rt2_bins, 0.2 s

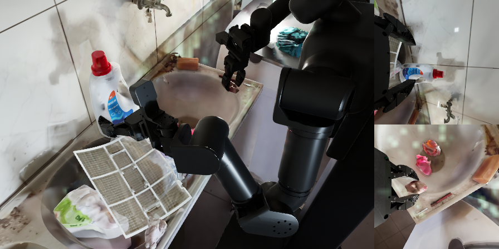R 329 -208 53, 4 -8 -100, -52 -86 5, 46. L 480 325 284, 93 -27 -26, -27 -96 1, 105. Camera 1 770 868, 34 -60 -72, -87 -49 0

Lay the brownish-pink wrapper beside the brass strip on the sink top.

0 112 111 128 133 128 125 253 128 128 128 128 128 128 0
